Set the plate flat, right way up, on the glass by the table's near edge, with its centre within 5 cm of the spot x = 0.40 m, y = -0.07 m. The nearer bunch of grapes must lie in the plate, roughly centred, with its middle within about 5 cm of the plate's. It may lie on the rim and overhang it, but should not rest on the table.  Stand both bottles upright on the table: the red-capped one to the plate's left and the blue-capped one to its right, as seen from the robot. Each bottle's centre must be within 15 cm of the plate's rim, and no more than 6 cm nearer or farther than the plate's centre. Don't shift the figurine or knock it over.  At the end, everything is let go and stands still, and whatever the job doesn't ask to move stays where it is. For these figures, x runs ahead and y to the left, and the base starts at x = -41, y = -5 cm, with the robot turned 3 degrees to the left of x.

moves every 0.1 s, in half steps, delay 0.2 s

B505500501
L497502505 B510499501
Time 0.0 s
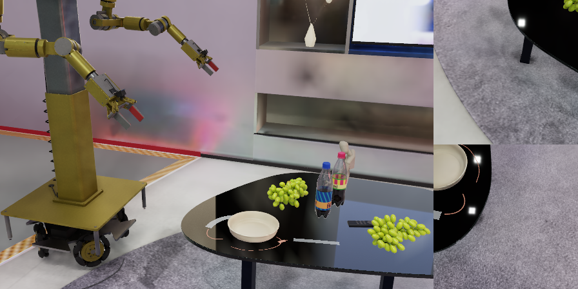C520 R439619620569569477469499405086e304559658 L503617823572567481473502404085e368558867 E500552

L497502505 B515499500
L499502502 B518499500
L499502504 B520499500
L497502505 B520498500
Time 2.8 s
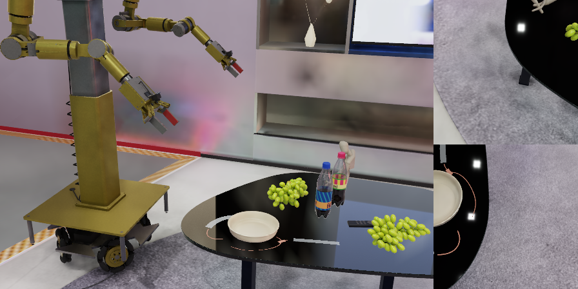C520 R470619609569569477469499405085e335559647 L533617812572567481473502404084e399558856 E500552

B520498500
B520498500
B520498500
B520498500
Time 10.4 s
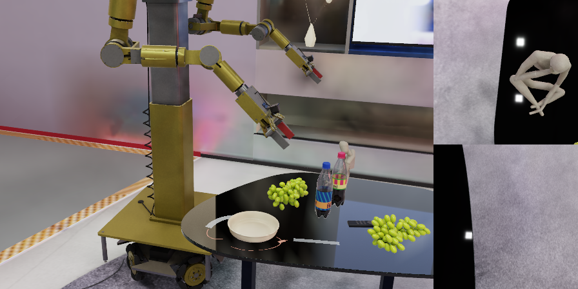C520 R560619575569569477469499405085e425559613 L623617779572567481473502404084e489558823 E500552

hold
R495504506502502501500 L495504489497496503500
R491506513505502503500 L488508481495492506500
R482514529510504505500e490498480 L475514460490484514500
R473522542513508509500e487498477 L463520440481478520500
R463530555516508512500 L456522426478472523500
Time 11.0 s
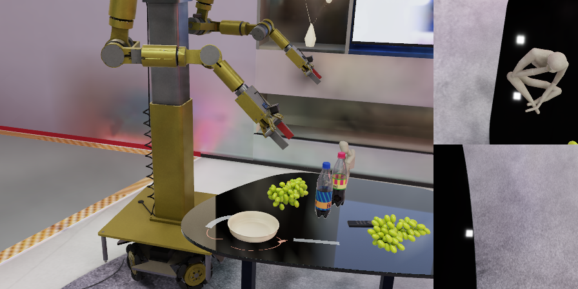C520 R559620577567571478468501405085e425559614 L622618777570569482478498403084e488559818 E500552

R458536567521510513500 L451526421477468528500e509496434
R453538573523512514500 L451526415477470528500e516494451
R454536575523512514500e492502523 L452526418478472525500
R455536572523512514500e493500519 L450526417477468526500
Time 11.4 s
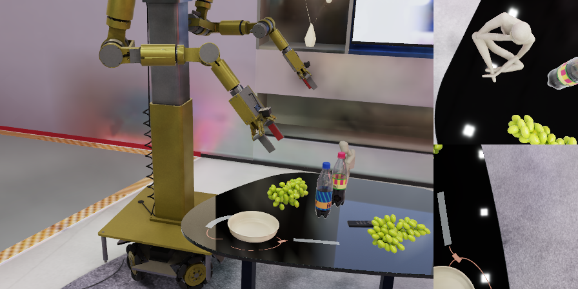C520 R550627589559579483460510409085e423559615 L612624762559579485502480402084e488558802 E500552

R455538570521512514500 L450526417477468528500e515488454
R456538574523512514500 L450526417477470528500e523492472
R454538575523512514500 L453526420478472525500
R455536572523512514500 L450526417477470526500
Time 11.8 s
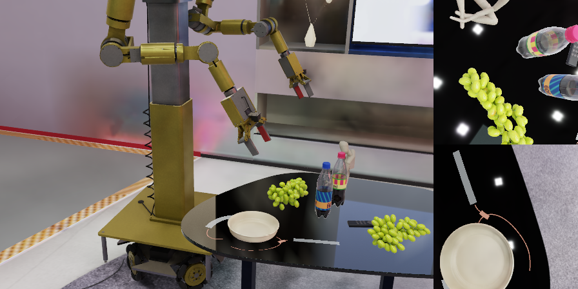C520 R540635604549587492450520416085e422559621 L601630745546587483530467411084e490555790 E500552

R455536572523512514500e490500501 L450526419477470528500e530496495
R460532560518510511500e488500489 L457524427480472525500e532498501
R466526548513506509500 L462520436484476522500
R477518534511506507500 L471514454488484514500
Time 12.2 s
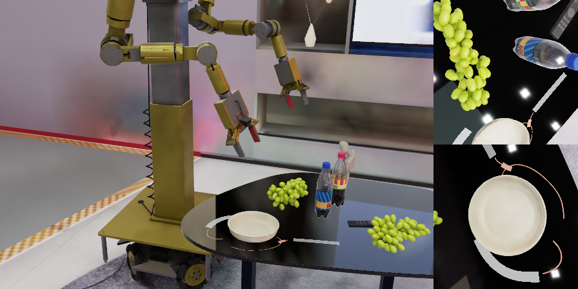C520 R532642620540591503440529425085e421559626 L590636728532592476557461428084e495554785 E500552

R486510521507504504500 L483508472492490509500e517504514
R495504510e497500482 L492504488497496505500e516504518
Re500500479
hold
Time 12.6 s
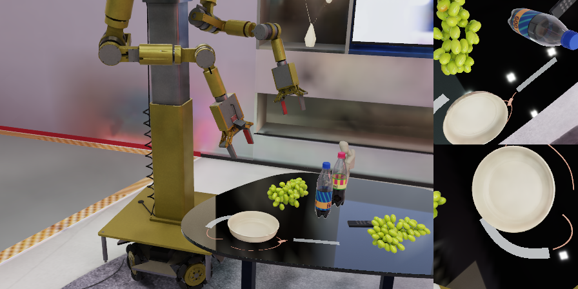C520 R527646626536593508437531429085e419559626 L584639719525593472569462438084e498553785 E500552

hold
hold
R500514500e502514499 L500514500e498514501
R500528500e502528499 L500528500e498528501
R500536500e502536499 L500536500e498536501
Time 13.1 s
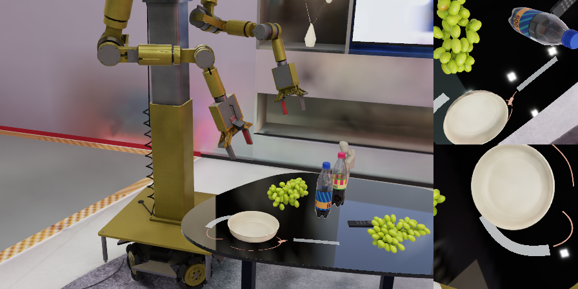C520 R526647626536593508436531429085e419560624 L584639719525593472569462438084e499554786 E500552

R500536500e502536499 L500536500e498536501
R500536500e502536499 L500536500e498536501
R500536500e502534499 L500536500e498536501
R500536500e502534499 L500536500e498536501
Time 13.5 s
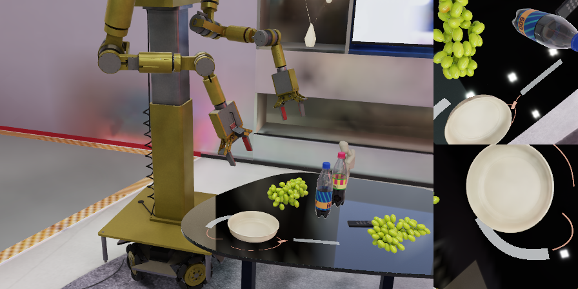C520 R526654626536593508436531429085e419566624 L584646719525593472569462438084e499561786 E500552

R500534500e502536499 L500536500e498536501
R500536500e502536499 L500534500e499536502
R500536500e502534499 L500536500e497536503
R500536500e502534499 L500536500e498536501
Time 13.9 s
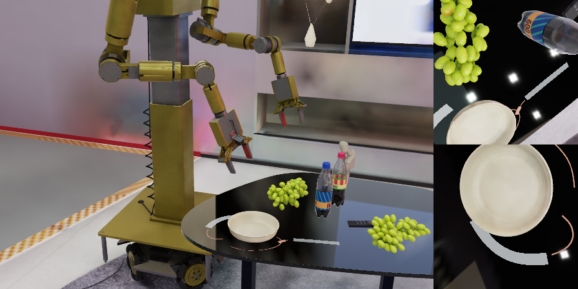C520 R526661626536593508436531429085e419573624 L584653719525593472569463438084e499568786 E500552

R500536500e502536499 L500534500e496536501
R500536500e502536499 L500536500e496536501
R500534500e502536499 L500536500e499536502
R500534500e502534499 L500534500e499536502
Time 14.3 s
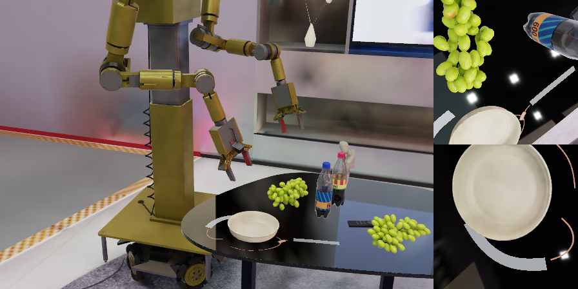C520 R526668626536593508436531429085e419580624 L584660719525593472569463438084e499574786 E500552

R500536500e502534499 L500536500e498536501
R500536500e502536499 L500536500e496536501
R500536500e502536499 L500536500e498536501
R500536500e502536499 L500536500e498536501
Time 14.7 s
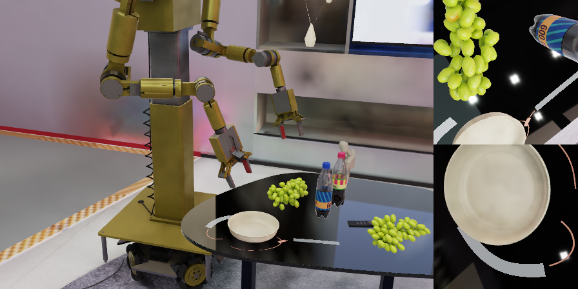C520 R526674626536593508436531429085e419587624 L584667719525593472569463438084e499581786 E500552

R500536500e502534499 L500536500e497536503
R500536500e502534499 L500536500e499536502
R500536500e502536499 L500536500e496536501
R500536500e502536499 L500536500e496536501
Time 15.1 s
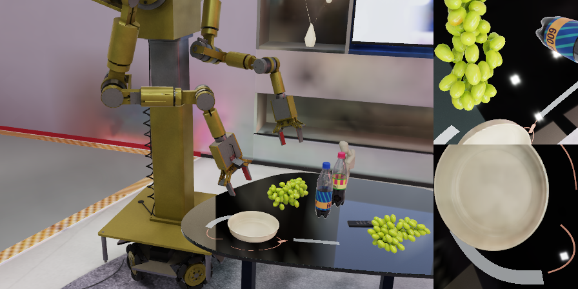C520 R526682626536593508436531429085e419594624 L584674719525593472569463438084e499588786 E500552

R500534500e502534499 L500536500e496536501
R500534500e502534499 L500534500e497536503
R500536500e502536499 L500534500e499536502
R500536500e502536499 L500536500e496536501
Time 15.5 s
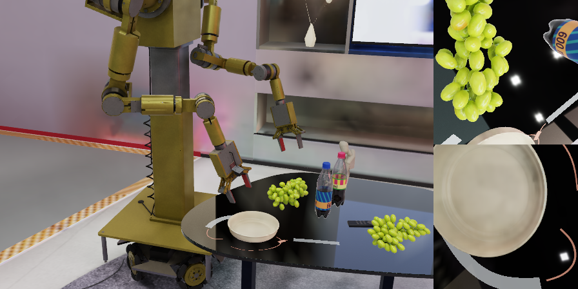C520 R526689626536593508436531429085e419601624 L584681719525593472569463438084e499595786 E500552

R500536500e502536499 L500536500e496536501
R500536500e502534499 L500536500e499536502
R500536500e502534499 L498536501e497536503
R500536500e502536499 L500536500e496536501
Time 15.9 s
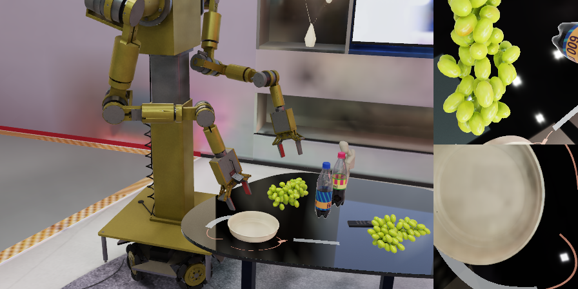C520 R526696626536593508436531429085e419608624 L584688719525593472569463438084e499603786 E500552

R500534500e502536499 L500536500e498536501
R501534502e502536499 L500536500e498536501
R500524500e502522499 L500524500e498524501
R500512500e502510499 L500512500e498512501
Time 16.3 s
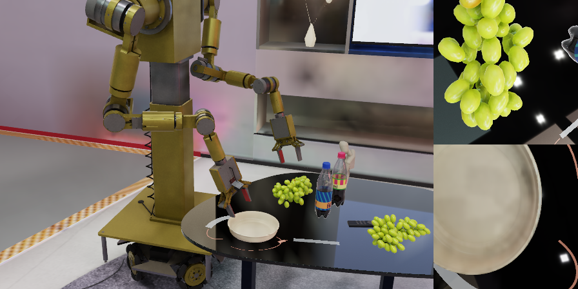C520 R526702626536593508436531429085e419614624 L584694719525593472569463438084e499609786 E500552

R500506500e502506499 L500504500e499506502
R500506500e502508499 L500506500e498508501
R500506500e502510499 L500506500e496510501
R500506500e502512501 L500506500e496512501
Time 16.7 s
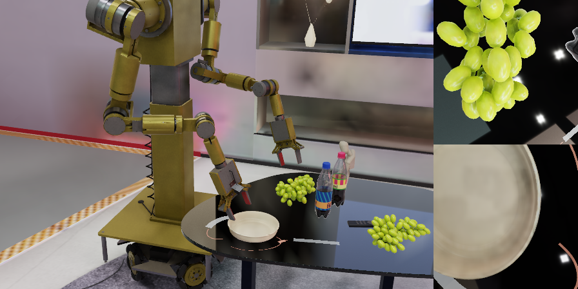C520 R526705626536593509436531429085e419617624 L584697719525593472569463438084e499611786 E500552

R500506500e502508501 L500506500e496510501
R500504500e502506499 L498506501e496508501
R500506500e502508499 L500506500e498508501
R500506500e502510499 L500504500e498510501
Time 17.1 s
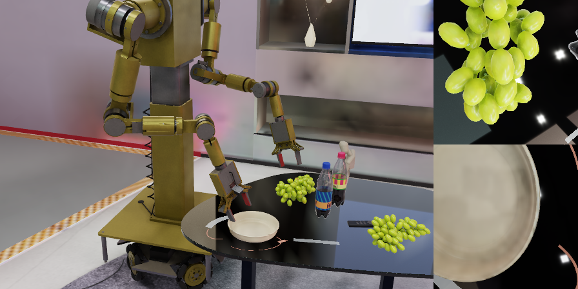C520 R526706626536593508436531429085e419618624 L584699719525593472569463438084e499612786 E500552

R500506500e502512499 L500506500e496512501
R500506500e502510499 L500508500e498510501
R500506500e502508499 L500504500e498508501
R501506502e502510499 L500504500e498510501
